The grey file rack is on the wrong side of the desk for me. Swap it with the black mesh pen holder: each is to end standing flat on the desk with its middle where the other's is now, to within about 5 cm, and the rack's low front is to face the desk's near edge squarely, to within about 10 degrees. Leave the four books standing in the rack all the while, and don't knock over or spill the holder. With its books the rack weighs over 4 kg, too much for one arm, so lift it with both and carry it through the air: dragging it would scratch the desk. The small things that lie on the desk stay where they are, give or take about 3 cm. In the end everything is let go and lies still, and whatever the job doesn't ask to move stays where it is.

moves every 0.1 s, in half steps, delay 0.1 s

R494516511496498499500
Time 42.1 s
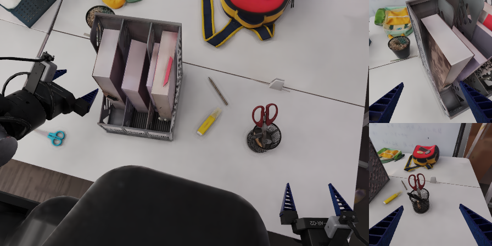C576 R579673254499531595600501500104e565607139 L433670322540560570586502449103e383643214

R488534523492494500500
R477554539485490499500
R475570548479488498500
R468576555479486498500
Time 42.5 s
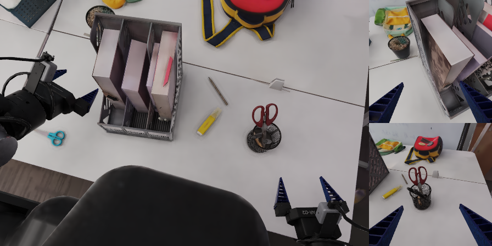C576 R576684261495541591600500506104e574612146 L433670322540560570586502449103e383643214

R468580555479486498500
R468576553479488498500
R471572551481488498500
R477554539485490499500
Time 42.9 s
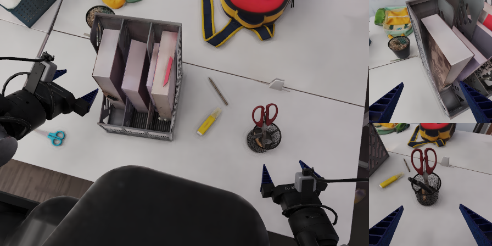C576 R570700272488555583599500514104e588620160 L433670322540560570586502449103e383643214

R485540527489492498500
R491520514494496499500
R497506505
hold
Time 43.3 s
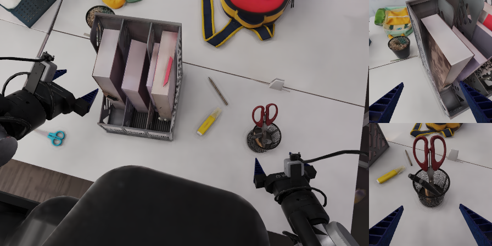C576 R568705276486559580598500517104e594623169 L433670322540560570586502449103e383643214

hold
hold
R497512515
R496522531
R494530544
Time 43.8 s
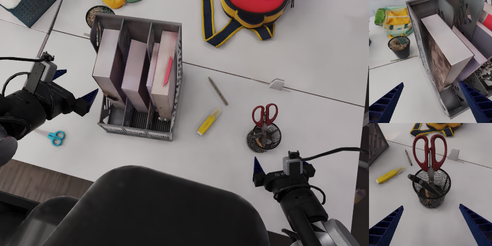C576 R567706278486559579598500518104e594625171 L433670322540560570586502449103e383643214

R492536551
R490538553
R492538553
R495532546500500500495
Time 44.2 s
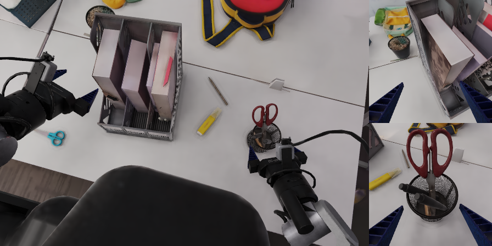C576 R566713288486559580598500518104e593633180 L433670322540560570586502449103e383643214

R495526538500500500495
R498512519500500500469
R499502504500500500471
R500498500500500500483
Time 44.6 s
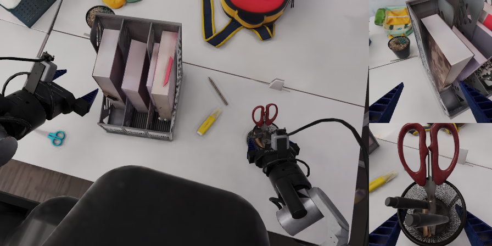C576 R565717294486559580598500517089e592638186 L433670322540560570586502449103e383643214

R500496500500500500483
R500486500502500500483
R500476500
R500470502
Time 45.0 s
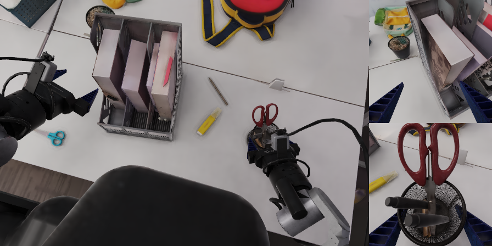C576 R565716293486559580598500518089e593637185 L433670322540560570586502449103e383643214

R500466502
R500478502
R500492502
hold
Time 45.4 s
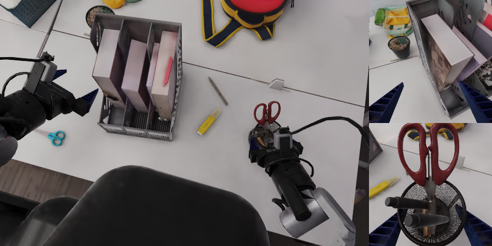C576 R565711294486558580598500518089e595635185 L433670322540560570586502449103e383643214

hold
R477498488500492500490
R452498475500484500490
R418498455500474502490
R399498442500468502490
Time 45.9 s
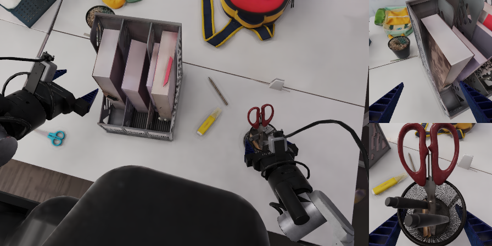C576 R556711289478558578596500528089e595633184 L433670322540560570586502449103e383643214

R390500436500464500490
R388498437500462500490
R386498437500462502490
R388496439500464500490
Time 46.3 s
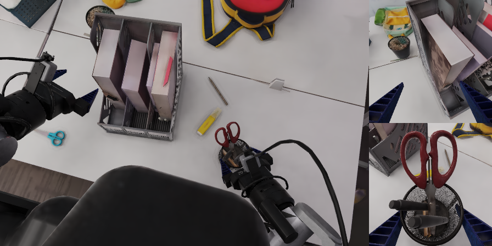C576 R536711277460559571587500549089e596632183 L433670322540560570586502449103e383643214

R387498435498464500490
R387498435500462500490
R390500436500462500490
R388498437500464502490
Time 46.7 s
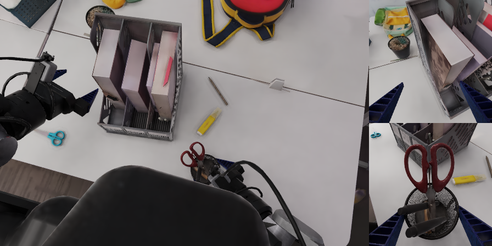C576 R514711264443559557571500570089e596634188 L433670322540560570586502449103e383643214

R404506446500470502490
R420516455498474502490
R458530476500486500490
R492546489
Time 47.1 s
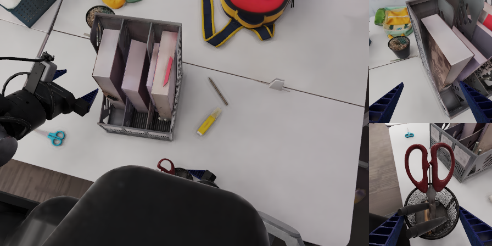C576 R495711255431557545555500583089e594639194 L433670322540560570586502449103e383643214

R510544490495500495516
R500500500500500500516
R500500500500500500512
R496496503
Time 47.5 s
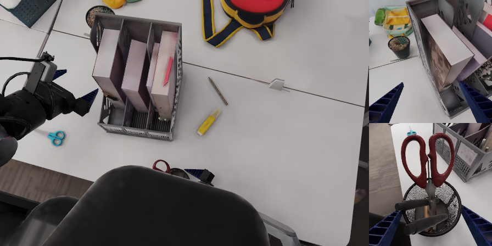C576 R494713254431557545554500584103e593640195 L433670322540560570586502449103e383643214

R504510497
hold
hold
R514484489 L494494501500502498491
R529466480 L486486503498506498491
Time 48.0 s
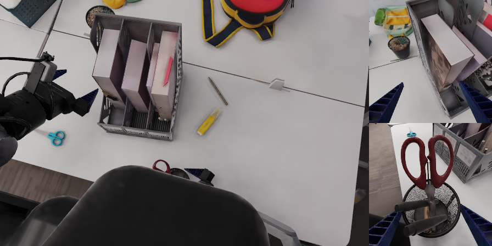C576 R495712254431557545554500584103e595637193 L433670322542559569585501448100e382642215

R549444470500500498500 L473478505498508498479
R560430462 L467474507498510498483
R551418492498502502500 L460468516496506499471
R538410525499504504500 L458462523492504500479
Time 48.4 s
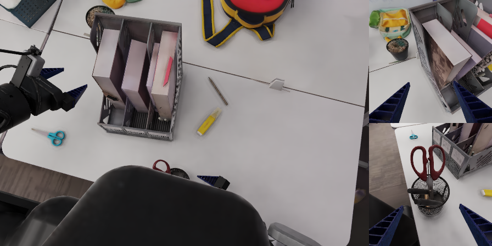C576 R506700248431558544555502583103e602624191 L428665323547560564582498442071e377636219

R511412575504506509490 L466458535490496502478
R490424602504508511490 L470460547491486504488
R484428615506510511487 L484464552489480506489
R482426614505508513492 L488470553487478509494
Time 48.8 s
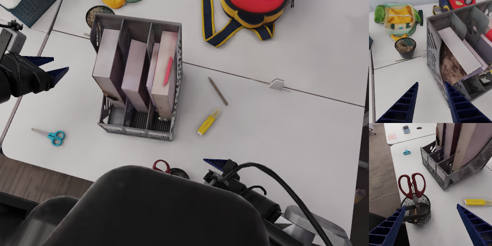C576 R507685263430553548559505580093e605617199 L422658330542566562585494448049e372629229

R484428615505508513489 L496474552487478509494
R487430619506510511492 L496476552487474509500
R486432617504514509488 L500476551488474511500
R484432617502518510492 L504478552488474511500
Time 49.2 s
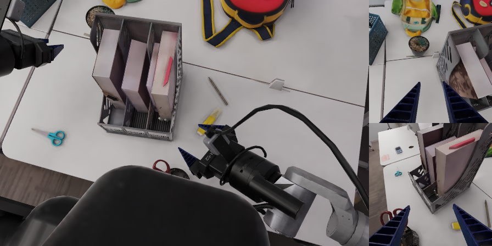C576 R503671286429545554565510576078e604618214 L421652341526574562594495466042e369619247

R484432617497524507488 L516480548486474511500
R485436619495528503491 L527482544484476509500
R483438620489540496486 L540490527485484509500
R483444622482552491490 L549498511489490506500
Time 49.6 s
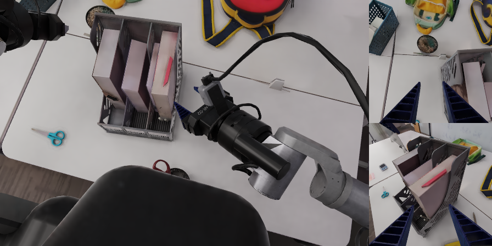C576 R501659310441547565578515561063e596622231 L425649349510582557599499484042e374606266

R480452606478558484487 L557504499492496502500
R485470589471564479492 L556506493492500502500
R484480573471562477490 L547506491494500501500
R488486565471560477493 L541506492496500501500
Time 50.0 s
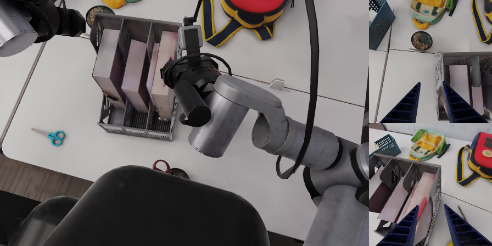C576 R497652332484568572599510512046e567620261 L436650349506586551599500488042e382607277

R493490548478546482493 L529506494e516490517
R497492535483532487500e418432530 L524504495496502501500e509482513
R502498518491516494500e466454515 L510500498
R504494509
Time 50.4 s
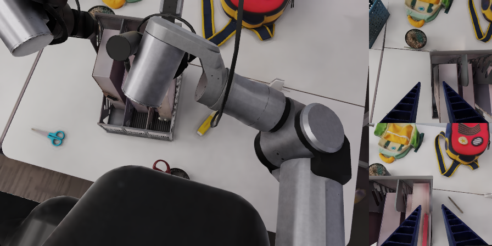C576 R495651339507577564599501488039e547610271 L441651348506587549599501487042e385606280

hold
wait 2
R500508500503520516500 L500508500497478486500
R498514500504540532500 L500516502497456474500
R495530497505552546500 L500528502497440466500
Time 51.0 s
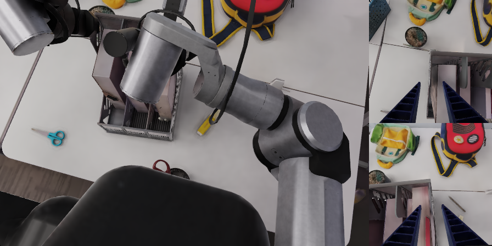C576 R496651340509576564597508477039e546610271 L441652348506587549600494499042e385607280

R498538498507562554500e515532491 L502536500496430460500
R497544496506558550500e516526491 L502540498495436462493
R502540500505552544500 L502536500495442464493e495526487
R502532498502534530491 L502526500497460476490e494514489
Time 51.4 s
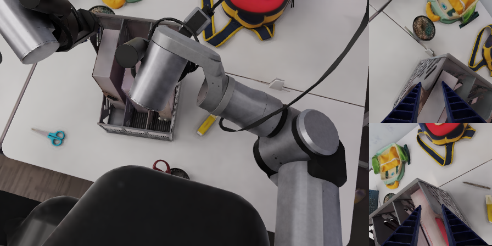C576 R495658340508576564569542441039e548616269 L441659348506587549583468546038e385614278

R497520496501518516491 L500518500500480488493
R496508499501508506466e507488503 L502512498499492494467
R498506498500502502470e511478506 L500504498500498498470
R501498506502500500484 L500498502500500500484
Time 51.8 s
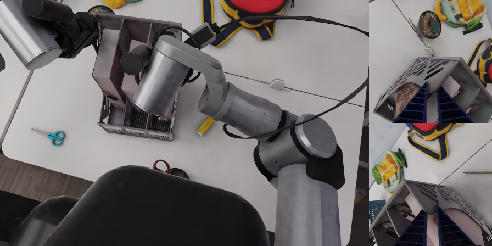C576 R495662339508577563556549433017e549619268 L441663348506587549573462558016e384616277

R501498506502500500485 L500498502500500500484
R501498504502500502485 L502498502502500500484
R501498504502500502485
R501498504
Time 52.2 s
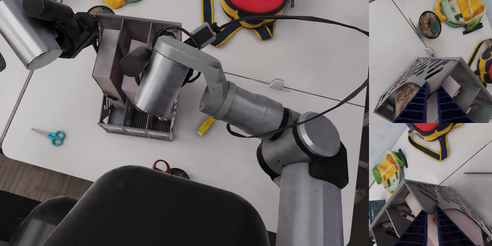C576 R495662339508577564556549433016e550617268 L441663348506587549573462557016e384616277

R501498504
R501498504
R501498504
R501494506 L501496504
R502492508 L501492506
R502486508 L501486506
R502480508e504472507 L501480506
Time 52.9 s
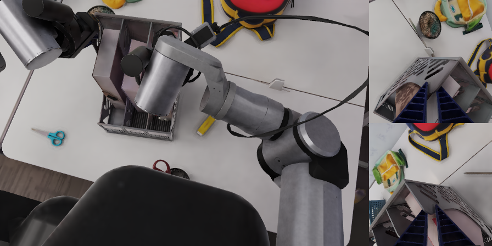C576 R495662339508577563556549433016e550616269 L441663348506587548573463558016e384616277

R499470496e508466509 L499472496
R496462489 L498464488
R493454483 L493458485
R491452484507500503490 L493456485506498499490e482464489
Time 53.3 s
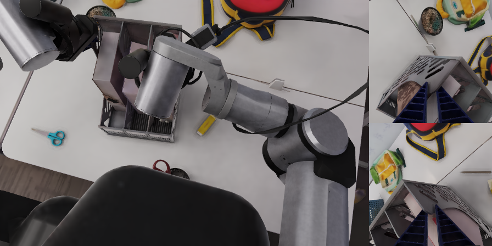C576 R496661336509578562556547432015e551613269 L441661344507588547573464558016e383614277

R492452491e507462507 L495456493e485462495
R494454499e507456507 L495458503506500501490
R498452509506498501490 L498458511506500501490
R496452511506498501490 L496456513506498501490
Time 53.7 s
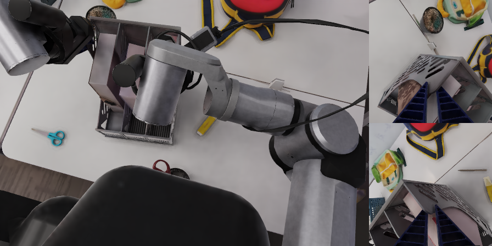C576 R495656332509578562557547432015e552608270 L440656340506589546573464558016e381609276

R496450513507500503490 L497456515508498498490
R496450513507502503490e503458504 L497456515508498498490e496466501
R496456513507502503490e505456503 L499460515506498499490e496466501
R499460515507500503490 L499466515506498499490
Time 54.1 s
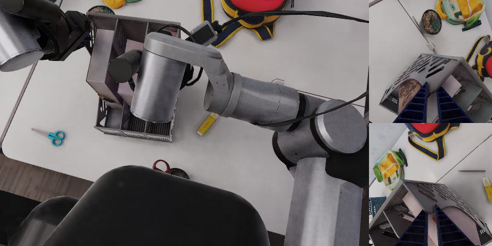C576 R495652332509578561556547432015e552604271 L440652340507588546573464558016e381606276

R498470513507500503490 L498474513506498499490
R496474511507500503490 L496480513506498499490
R496474511507500503490 L497480515506498501490
R496474511507500503490 L497480515506498501490
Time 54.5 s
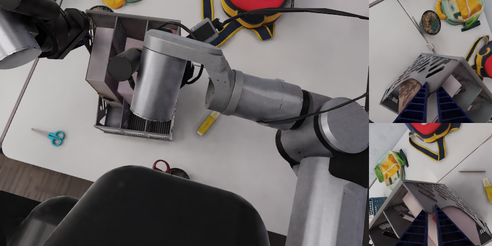C576 R495650332509578562557547432015e553602271 L440651340507588546573464558016e381604276

R496474511507500503490 L496480513506498499490
R496474511507500503490 L496482513506498499490
R498478511 L498484511
R497484507 L498490509
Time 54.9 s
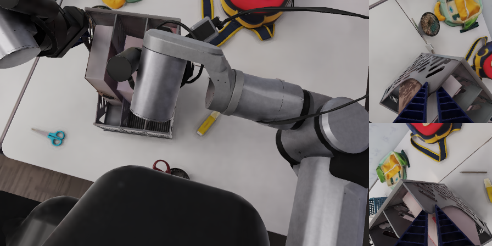C576 R495649333509578563557548433015e553601271 L440649341507588547573463558016e381604276

R497484507 L498490509
R497484507 L497490507
R501480506 L503486505
R507478505 L507480507
R521476504 L521480504
R531480500e527474495 L531486502502502500490
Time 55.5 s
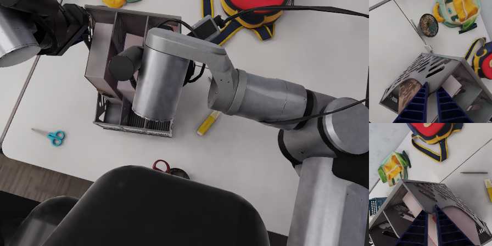C576 R496648333508577563556549433015e555601270 L441647341506587548573463558016e382603278

R542486498502504500490e539476490 L543490502e523488524
R551488498 L551494502e530486529
R565488497 L565494499502502500490
R572490494502502502490 L575496497
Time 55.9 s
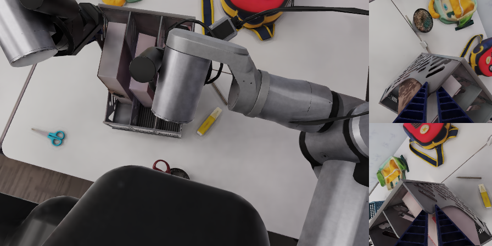C576 R507647332510577563556548432015e565598267 L452646341507587548573463557016e390602285

R586490489502504502490 L587494495502504500490
R593488488 L597492493502506500490e572490545
R597486485502504502490 L600492489e576480542
R596488481 L597492487
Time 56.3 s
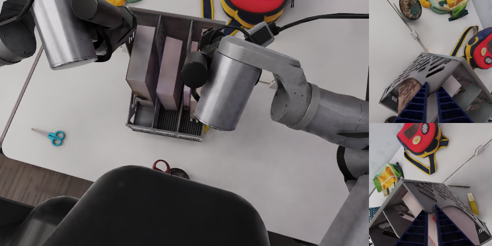C576 R526647328511577562554548431015e580598259 L472646338509587548574462555016e404604293

R595488477502504502490 L597494483502504502490
R595488475502506502490 L597494483
R595488473504504501490 L596492479502504502490e583472520
R594486469504504501490 L595492475e580462515
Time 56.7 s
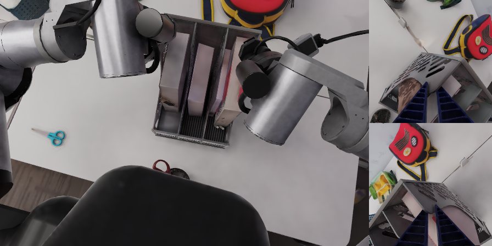C576 R546647322513578562552548429015e594596244 L492646334510588547576463553017e422602299

R593486465 L592492472502504502490
R592488461504504501490 L593494467
R590486460 L591494464502504502490
R590484458504504499490e531470398 L590494462e584466490
